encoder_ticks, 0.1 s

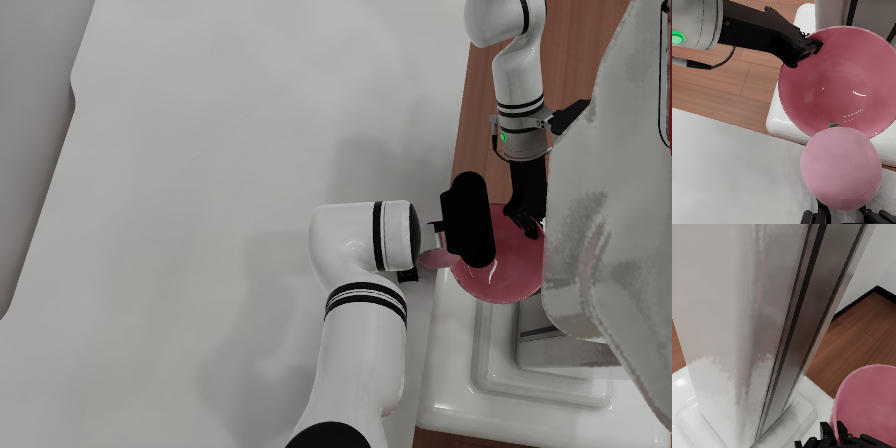R joints 41 99 -28 75 -154 -18 -24, -15 -79 -30, -36 58 -73, 69 69 21, 5. L joints -69 -108 -15 -76 100 -48 85, 171 -11 21, -18 -21 -96, -26 95 -16, 25. Camera 244 168 792, 4 -25 -97, -99 -16 0
2515,3169,1725,2903,300,1846,1779,5,1264,818,1879,1178,3191,1500,3013,25

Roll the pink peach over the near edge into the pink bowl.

2515,3169,1725,2902,300,1846,1779,0,1269,810,1880,1171,3188,1502,3009,24
